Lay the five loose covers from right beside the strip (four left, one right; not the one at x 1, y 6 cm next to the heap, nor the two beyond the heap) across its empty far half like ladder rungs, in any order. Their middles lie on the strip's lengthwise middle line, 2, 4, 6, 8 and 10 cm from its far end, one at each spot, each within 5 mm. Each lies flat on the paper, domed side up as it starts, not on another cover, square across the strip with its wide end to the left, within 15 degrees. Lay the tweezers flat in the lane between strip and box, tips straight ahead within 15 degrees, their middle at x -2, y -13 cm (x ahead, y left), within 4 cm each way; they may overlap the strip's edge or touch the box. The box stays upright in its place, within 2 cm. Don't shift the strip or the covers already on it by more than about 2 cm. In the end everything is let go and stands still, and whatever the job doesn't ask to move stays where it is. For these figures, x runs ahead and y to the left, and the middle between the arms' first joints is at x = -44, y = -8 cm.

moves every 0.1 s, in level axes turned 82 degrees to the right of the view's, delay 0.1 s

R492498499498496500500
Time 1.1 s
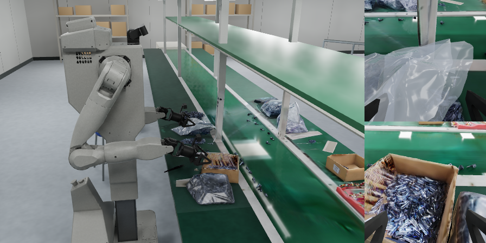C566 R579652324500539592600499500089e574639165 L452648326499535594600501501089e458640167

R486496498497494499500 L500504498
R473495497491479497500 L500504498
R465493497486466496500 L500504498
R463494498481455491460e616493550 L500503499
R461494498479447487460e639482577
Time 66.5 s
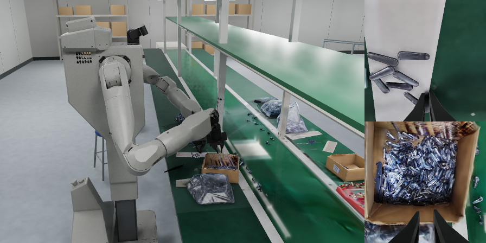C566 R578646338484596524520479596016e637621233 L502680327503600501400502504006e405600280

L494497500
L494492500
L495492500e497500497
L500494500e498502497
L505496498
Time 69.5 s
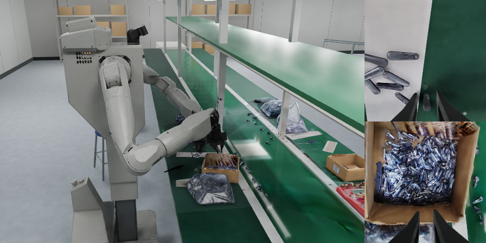C566 R578646338484596524520479596016e637621233 L499680327500600500400500504022e405601280

L500504503501499500484
L496504504501499501493
L495504504
L494497503
L494491503
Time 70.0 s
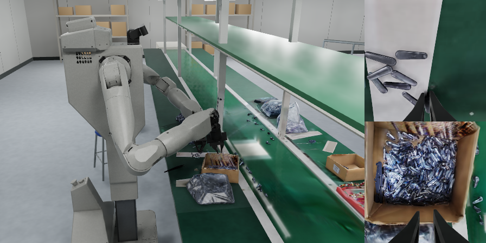C566 R578646338484596524520479596016e637621233 L501680327501600500400501504006e406601280

L495492503501499501507
L496497501
L500498501
hold
hold
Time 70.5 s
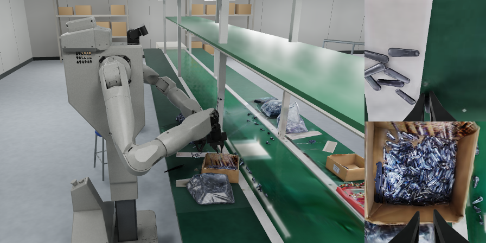C566 R578646338484596524520479596016e637621233 L499679327500600501400500503006e405600280

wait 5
L503498503499497500500
L507496507499493500500
L512496514499480500500
L517498516498469500500
L520500514498462499500
L518504510497460499500
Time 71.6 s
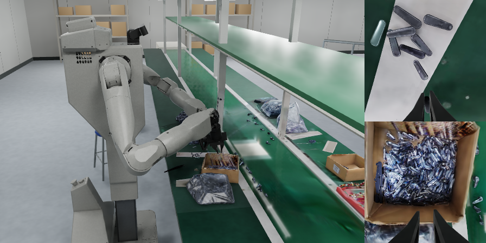C566 R578646338484596524520479596016e637621233 L502676333500600500403500476006e409602282

L517506508496459498500
L516507508496459498500
L516506510497461498500
L518506511498462497500
L517506510499473498500
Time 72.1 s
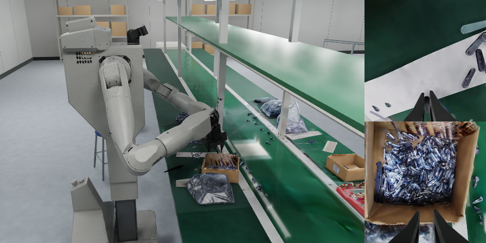C566 R578646338484596524520479596016e637621233 L510676341505600498451500413006e419610281

L515508507499484499500
L509508503499493499500
L505506500
L501504499
L500503500
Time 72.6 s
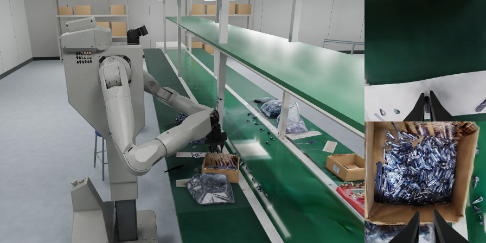C566 R578646338484596524520479596016e637621233 L515678343508600498470500405006e425614280

L500502500
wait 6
L499500502
L499499504
L499500504
L499500503
hold
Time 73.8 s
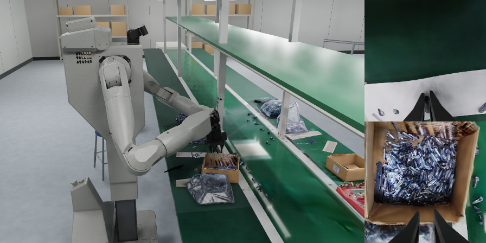C566 R578646338484596524520479596016e637621233 L514679344508600497471500404006e425614280

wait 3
L502499500
L503498500
L503499500
L502500499
hold
hold
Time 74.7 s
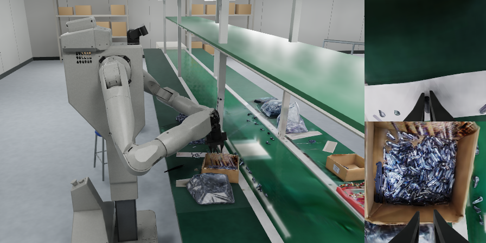C566 R578646338484596524520479596016e637621233 L515679344508600497471500404006e425614280

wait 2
L501500500500500501514
L501499500500500501510
L501495501500500500506
L500492500
L499490494500506501500
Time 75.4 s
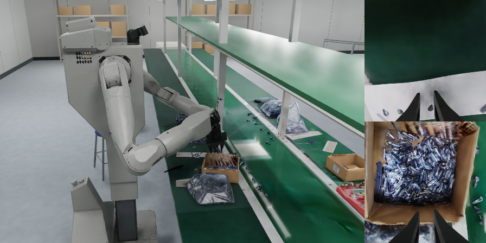C566 R577646338484596524520479596016e637621233 L516678345508600498471500404016e425614281

L501488489501513501500
L502490484502529502510
L501495480502541503510
L501496479502547503506
L501495483503547502500
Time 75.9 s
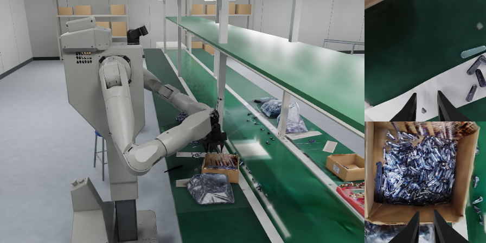C566 R577646338484596524520479596016e637621233 L518675336505600496431500427024e423609283

L500497485503547502500
L501498485503547502500
L502500482503547501500
L503500481504546500500
L501503484503533500500
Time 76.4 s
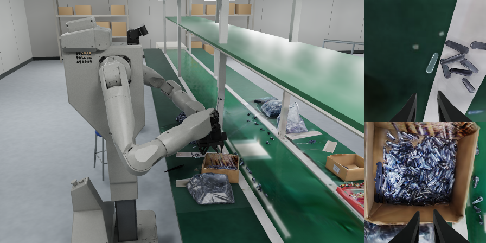C566 R577646338484596524520479596016e637621233 L520674326500600498400500504024e421603288

L500505487502520500500
L499504493501509500500
L497502498500503501500
L497500501
L498500501e499503497
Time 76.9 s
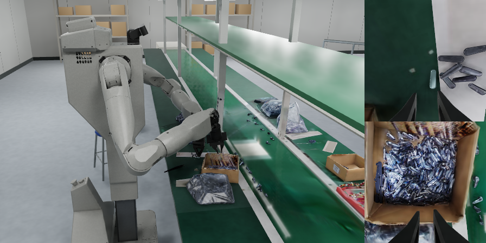C566 R577646338484596524520479596016e637621233 L521676322500600501405500530024e419601288

Le499504497
hold
L498502499
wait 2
L497505498502500504500
L496509497503500508500
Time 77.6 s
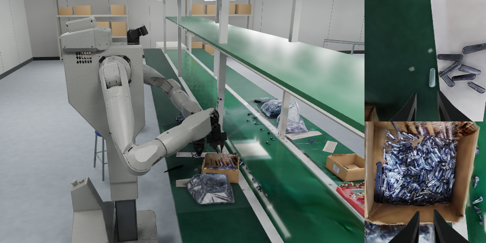C566 R577646338484596524520479596016e637621233 L520675322499600501405499530024e420602288

L499510497502499506500
L505509496500500503500
L503506499
L502505501e503509495
L501504501e501509494
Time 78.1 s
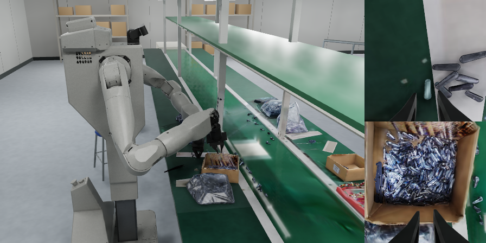C566 R577646338484596524520479596016e637621233 L519679322492600503405491530024e422603288

L502505497
L502503498
L502502499
L502502499
L502502499
L502502499
L502502499
L502501499
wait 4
L501496499
L501491499
L502490498
L502489499
L501495501
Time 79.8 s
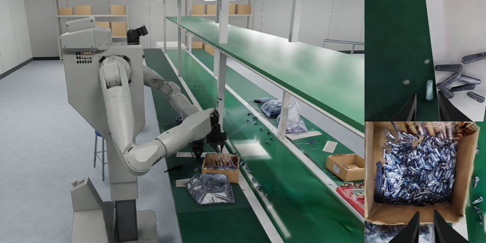C566 R577646338484596524520479596016e637621233 L519679321492600503405491530024e423605287

L499500502
L499502502
L498502503
L498503502
L499503501
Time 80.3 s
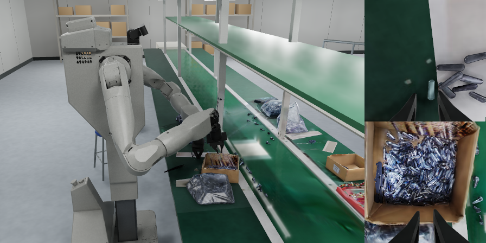C566 R577646338484596524520479596016e637621233 L520680321492600503405491530024e423605287

hold
hold
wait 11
L499502501499499495500
L499504501498499490500
L498503500498499493500
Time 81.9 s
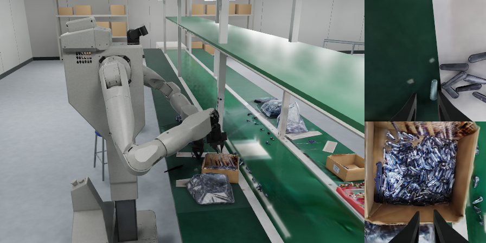C566 R577646338484596524520479596016e637621233 L521680321496600502405496530024e423606286

L492503500
L492503501500500502482
L493503500500500502482
L496502499500500501492
L498503498
